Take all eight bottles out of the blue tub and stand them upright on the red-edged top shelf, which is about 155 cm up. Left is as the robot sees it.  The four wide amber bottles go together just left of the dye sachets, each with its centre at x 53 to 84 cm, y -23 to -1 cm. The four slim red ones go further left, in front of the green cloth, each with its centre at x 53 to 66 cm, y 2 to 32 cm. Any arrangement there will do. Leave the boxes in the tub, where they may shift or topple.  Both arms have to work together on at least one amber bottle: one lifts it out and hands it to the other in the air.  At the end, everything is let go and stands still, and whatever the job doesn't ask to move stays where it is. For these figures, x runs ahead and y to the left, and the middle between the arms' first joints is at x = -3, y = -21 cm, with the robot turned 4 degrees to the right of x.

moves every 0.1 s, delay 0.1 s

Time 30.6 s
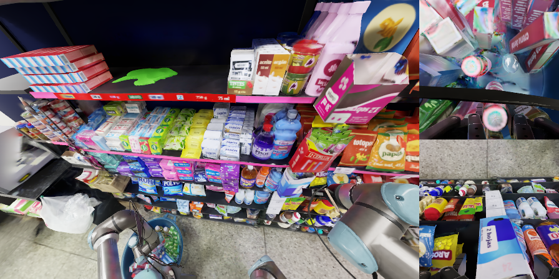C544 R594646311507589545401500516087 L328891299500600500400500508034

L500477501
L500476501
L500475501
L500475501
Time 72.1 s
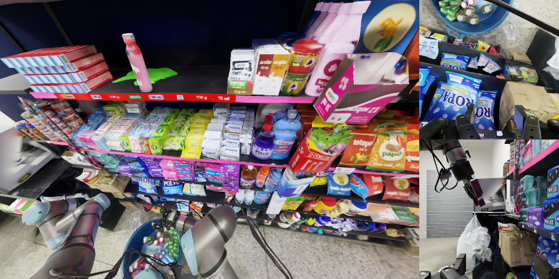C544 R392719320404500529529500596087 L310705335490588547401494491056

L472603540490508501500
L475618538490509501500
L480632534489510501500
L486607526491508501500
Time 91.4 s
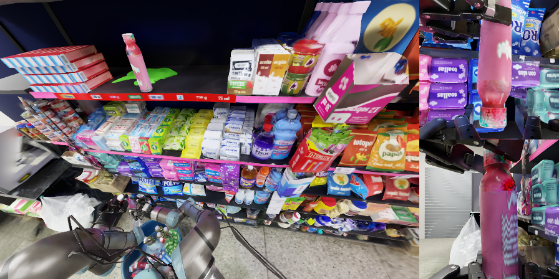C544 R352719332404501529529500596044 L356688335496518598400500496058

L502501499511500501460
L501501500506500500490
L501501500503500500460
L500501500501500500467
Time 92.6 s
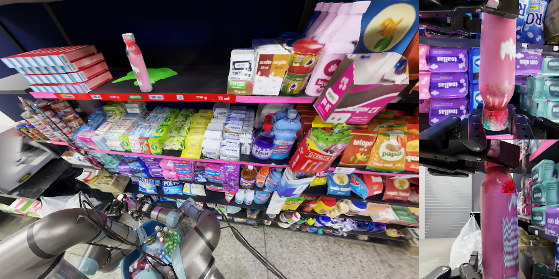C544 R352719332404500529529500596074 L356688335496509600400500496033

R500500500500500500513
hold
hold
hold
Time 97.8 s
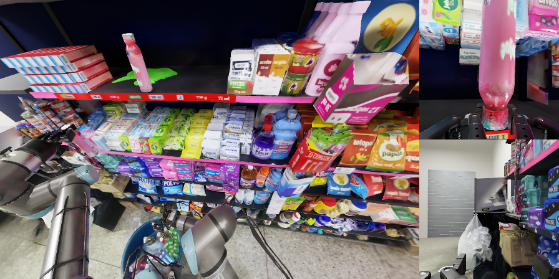C544 R393719320404500529529500596087 L344576362494509599400500494033

L543396441
L535419451
L538421445
L540426440
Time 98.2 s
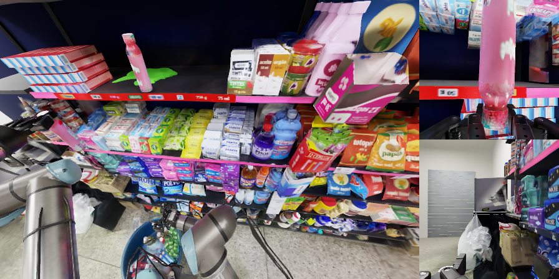C544 R393719320404500529529500596087 L353553350494509599400499494033

L543427433
L545430429
L544437430
L540447434
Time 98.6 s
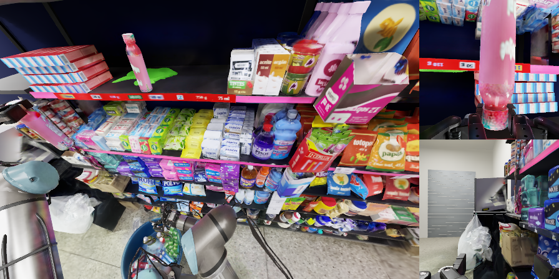C544 R393719320404500529529500596087 L363536334493509599400499493033

L535457442
L528467453
L520477465
L513486478
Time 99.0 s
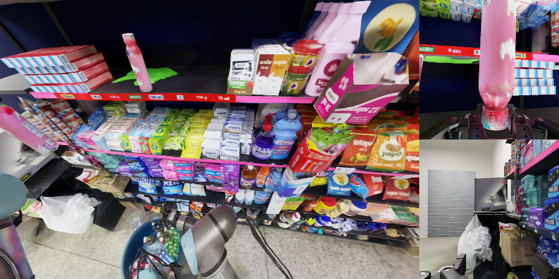C544 R393719320404500529529500596087 L371527322493509599400499493033

L507492488
L504496494
L502498497
hold
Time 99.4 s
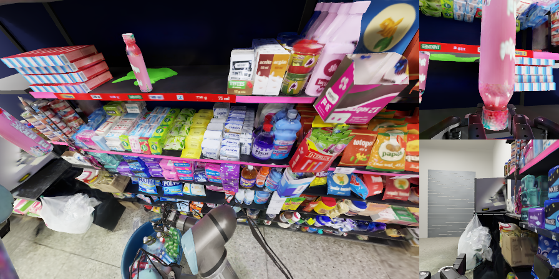C544 R393719320404500529529500596087 L373524318493509599400499493033

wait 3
L499498506
L500492522501501500490
L502484546501503500490
L509476575501506500490
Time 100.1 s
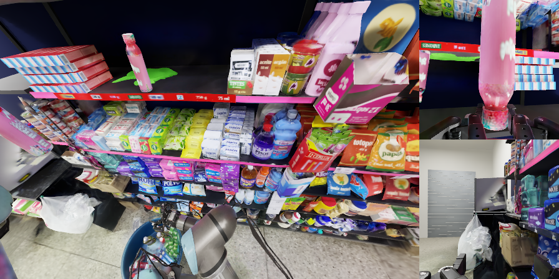C544 R393719320404500529529500596087 L373523320494509599400500494033

L521468603501508501490
L538465626501510501490
L535472604501508501490
L553474612501509501490
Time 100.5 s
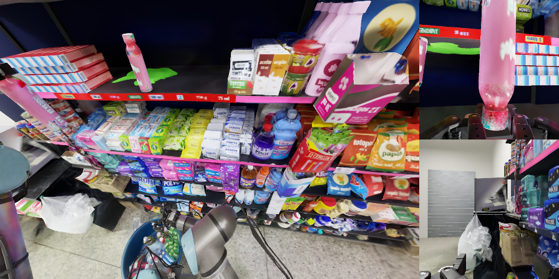C544 R393719320404500529529500596087 L378515345501508600400499501033

L571477615501510501490
L561483591501508501490
L576485593501508500490
L583488587501508500490
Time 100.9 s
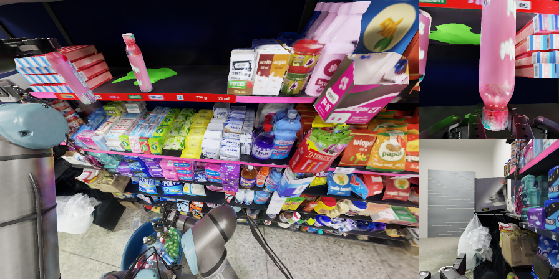C544 R393719320404500529529500596087 L392510369508507599400498508033

L585490579501507500490
L574493563501506500490
L553496543500504500490
L533499525
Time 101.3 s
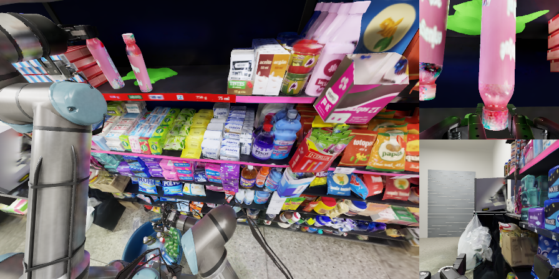C544 R393719320404500529529500596087 L411507387513506599401498513033

L518500514
L509501507
L504501504
L502501502
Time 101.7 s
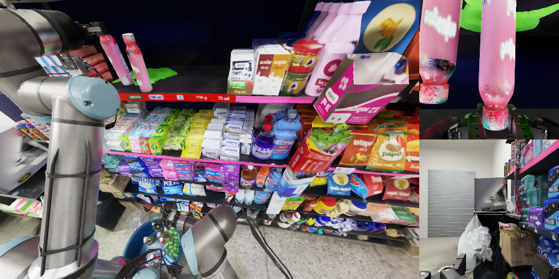C544 R393719320404500529529500596087 L415507390514506599401498515033

hold
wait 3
L499506500
L499512500
L499517500
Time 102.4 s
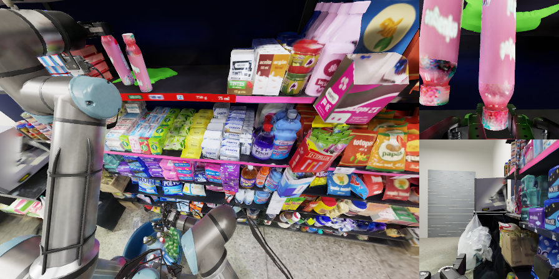C544 R393719320404500529529500596087 L416508391514507599401498515033

L499519499
L499517499
L499514498
L499510498
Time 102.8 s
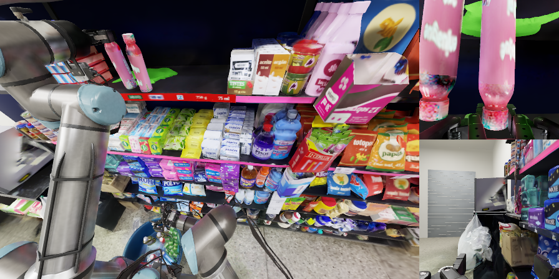C544 R393719320404500529529500596087 L416512391514507599401498515033

L499507498
L499504499
L500502499
L500501499501500500523
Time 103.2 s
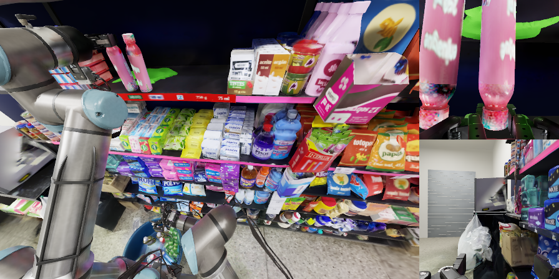C544 R393719320404500529529500596087 L416514390514506599401498515033

L500501499500500500523
L500501499500500500523
L500501499500500500523
L499501494500500500522
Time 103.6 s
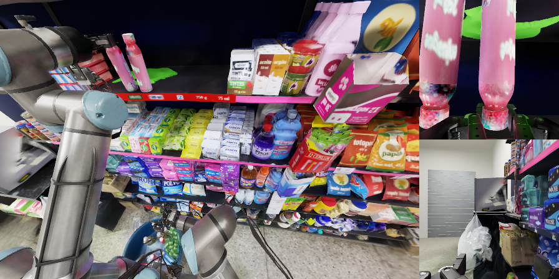C544 R393719320404500529529500596087 L416514390514506599401498515049

L498499487500500500507
L497498482
L497497478
L497497478
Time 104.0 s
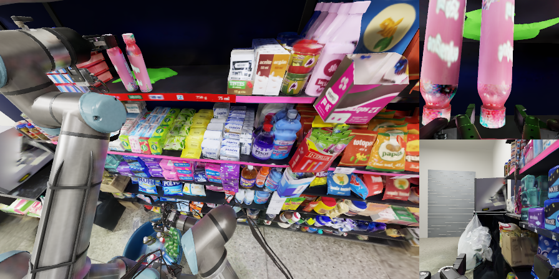C544 R393719320404500529529500596087 L415514387514506599401498515056

L497498478
L497498479
L497498481
L497498483
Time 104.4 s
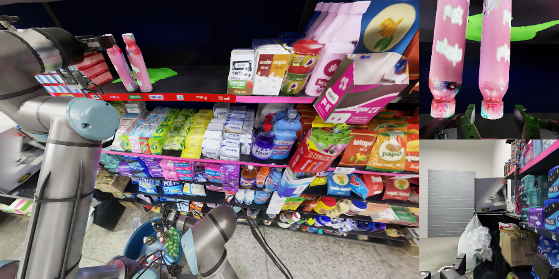C544 R393719320404500529529500596087 L414514382514506599401498515056

L497498485
L498494485
L498490484
L498487483
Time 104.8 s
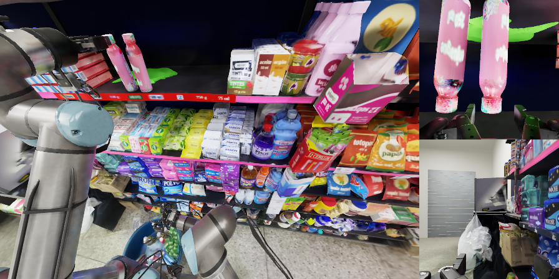C544 R393719320404500529529500596087 L414513378514506599401498515056

L497483482
L497483483
L498486487
L499490491
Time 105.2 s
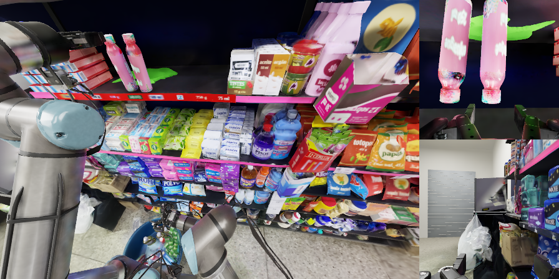C544 R393719320404500529529500596087 L413510374514506599401498515056

L499493495
L499496497
L499497498
L500498499
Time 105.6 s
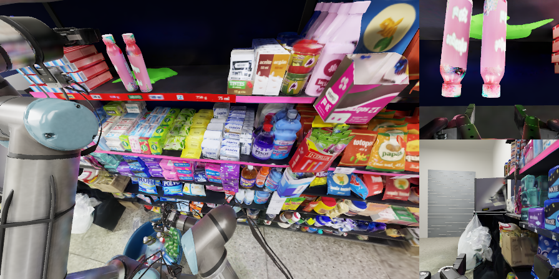C544 R393719320404500529529500596087 L413508373514506599401498515056

hold
hold
hold
hold
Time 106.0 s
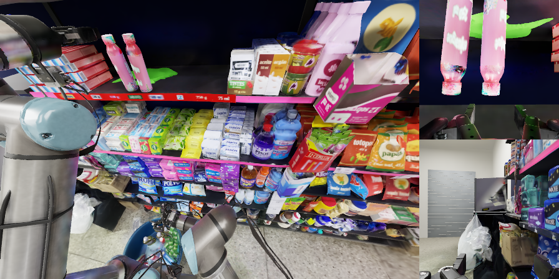C544 R393719320404500529529500596087 L413508373514506599401498515056

hold
L497506502499500501500
L486520505496498504500
L468543509492495507500
L446571510487492511500
L422601507481490514500
L433587504484491512500
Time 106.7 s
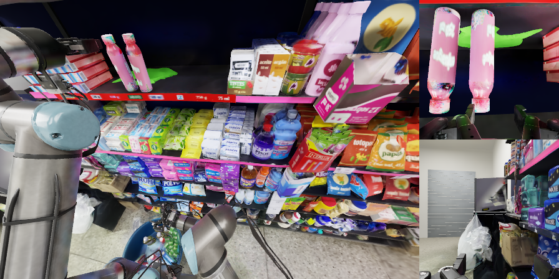C544 R393719320404500529529500596087 L407517375511512599401494511056

L416610496479490513500
L436583494484493509500
L417610483479491509500
L436586484484493506500
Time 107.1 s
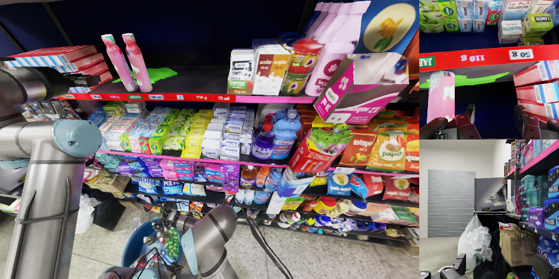C544 R393719320404500529529500596087 L387543375500530595401484505056

L415617467478492506500
L435591471483494504500
L417623451478492503500
L437595459483494502500
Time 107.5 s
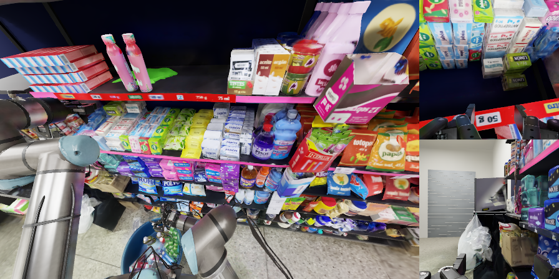C544 R393719320404500529529500596087 L369568369492545589402480502056

L424625436478492500500
L443597447483494499500
L435624423479492496500
L452595438485494496500
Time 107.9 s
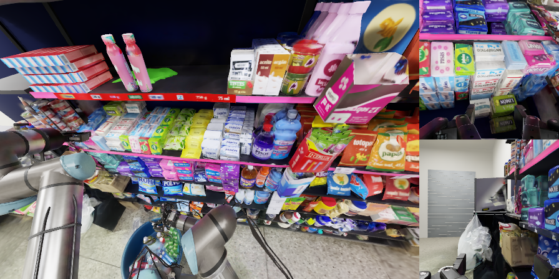C544 R393719320404500529529500596087 L352594356487558580402480499056

L449619416482493493500
L464591434487495494500
L465610414485493491500
L476583433489495493500
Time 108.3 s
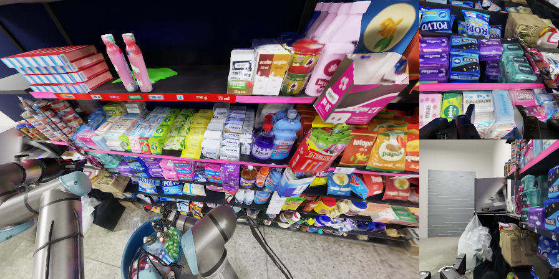C544 R393719320404500529529500596087 L341620339486569571401484496056

L479598417488494490500
L486604410488493489500
L491584426491494490500
L497583426492494490500
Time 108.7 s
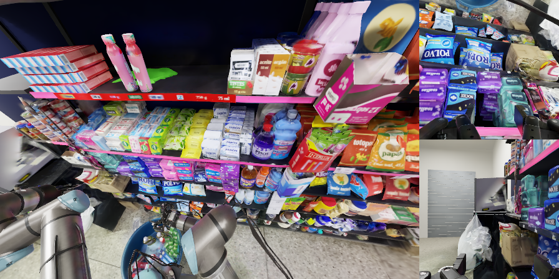C544 R393719320404500529529500596087 L335643319488577563401492492056

L502571435494495490500
L504558447496496492500
L504540462497497494500
L504524477498498497500
